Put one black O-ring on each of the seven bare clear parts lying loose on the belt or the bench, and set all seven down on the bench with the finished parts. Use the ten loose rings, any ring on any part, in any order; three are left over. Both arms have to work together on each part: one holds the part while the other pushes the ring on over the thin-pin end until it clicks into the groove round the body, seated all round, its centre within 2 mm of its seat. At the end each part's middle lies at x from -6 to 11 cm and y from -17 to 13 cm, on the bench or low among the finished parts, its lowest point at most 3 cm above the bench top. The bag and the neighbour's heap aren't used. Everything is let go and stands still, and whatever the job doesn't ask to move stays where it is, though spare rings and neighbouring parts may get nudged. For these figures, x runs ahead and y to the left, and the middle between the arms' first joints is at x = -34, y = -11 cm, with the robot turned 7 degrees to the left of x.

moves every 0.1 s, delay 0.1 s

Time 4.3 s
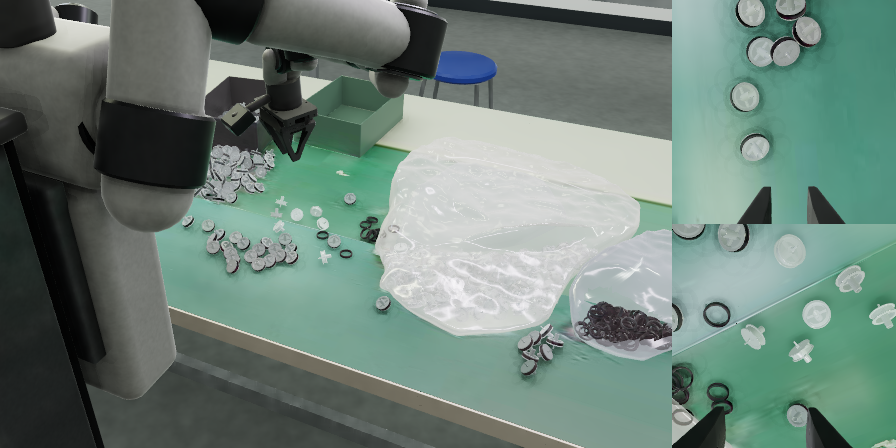C534 R480637501505600505443499582030e517559420 L429637499533593482449501414013e346550463

R529524480499503501500
R528523480499503501500
R521516485
R520516485499502500500
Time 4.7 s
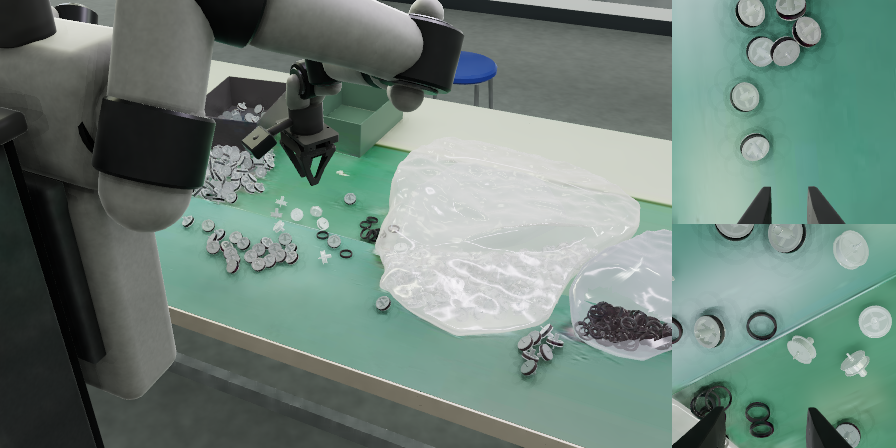C534 R490646494503600503447499585030e521561414 L429637499533593482449501414013e346550463

R521518485500501501500
R525522482499502501500
R524523481498503501500
R521520485499503500500
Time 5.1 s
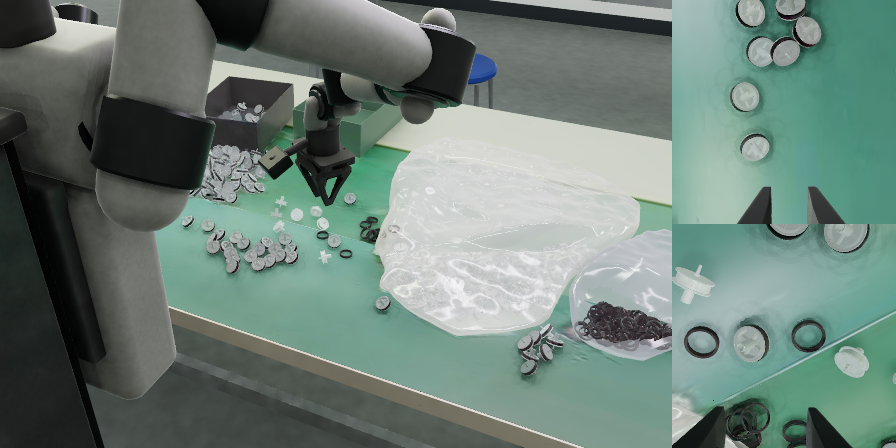C534 R496653488500600502448498586030e523563410 L429637499533593482449501414013e346550463

R519519487499503500500
R517519489499503501500
R515518491
R511511494
